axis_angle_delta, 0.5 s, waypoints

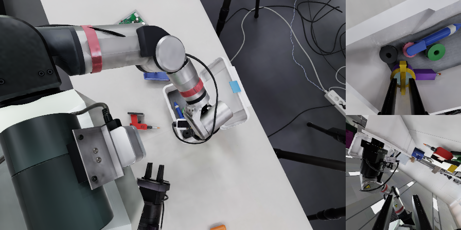R 93 -64 169, 53 85 2, -76 48 -43, 37. L 324 5 61, 1 2 -100, 42 91 2, 22. Camera 182 -23 918, 6 14 -99, 91 -40 0

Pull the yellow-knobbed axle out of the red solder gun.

right position: 0.0 0.0 0.0; rotation: -0.82 -0.58 -0.03 0.1; gripper: 3.8
left position: -0.2 0.0 0.9; rotation: -0.27 0.10 0.96 0.2; gripper: 2.3
